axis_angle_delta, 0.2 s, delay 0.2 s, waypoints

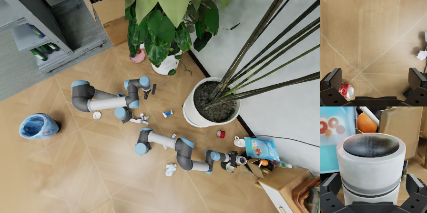R 750 -800 169, 71 -65 -26, -67 -74 0, 85. L 330 201 308, -2 1 -100, -69 -73 1, 85. Camera 222 -190 1437, 12 19 -97, 85 -53 0

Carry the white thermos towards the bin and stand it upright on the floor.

right position: 0.3 0.0 0.0; rotation: 1.00 -0.04 -0.09 0.2; gripper: 8.5
